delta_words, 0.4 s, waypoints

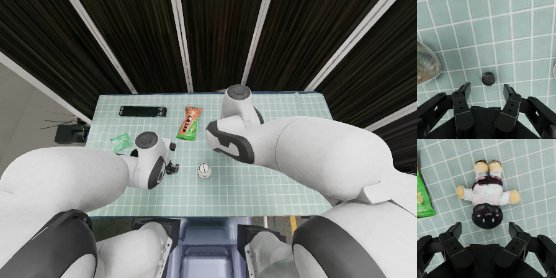R 90 744 322, 0 100 0, 96 0 -27, 85. L -200 820 175, -3 100 -8, 98 1 -18, 60. Camera 876, 0 93 38, 100 0 0

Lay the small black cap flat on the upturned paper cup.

R away 1 tipaway 0 L right 2 down 33 away 4 tipnear 1 ccw 1 tipright 1 close 1
